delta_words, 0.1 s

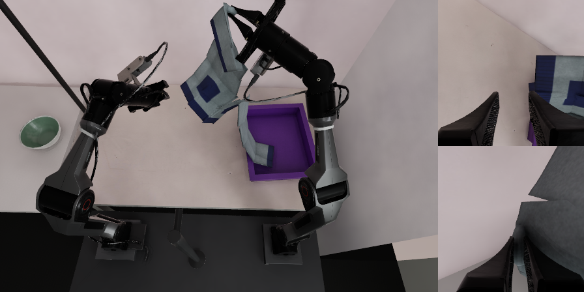R 39 334 494, -78 -16 61, -55 63 -54, 12. L -174 631 498, 35 78 52, 80 -54 26, 39. Camera 936, 2 89 46, 100 -2 0

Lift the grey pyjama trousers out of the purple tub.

R right 0 close 12 L right 16 up 26 near 8 cw 1 tipright 3 close 1
